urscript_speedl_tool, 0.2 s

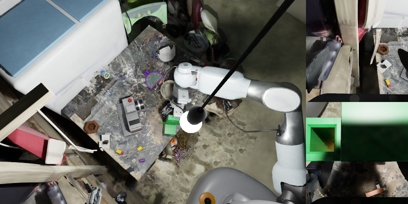R 103 977 227, -11 87 -49, -99 -7 10, 75. L -256 660 -74, -63 56 53, 65 1 76, 92. Camera 1099, 0 94 33, 100 0 0

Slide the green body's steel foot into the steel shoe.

speedl(in_tool([0.001, 0.001, 0.000, 0.00, 0.00, 0.00]), a=5) # right
rq_move(163) # right
speedl(in_tool([0.000, 0.000, 0.000, 0.00, 0.00, 0.00]), a=5) # left
rq_move(0) # left
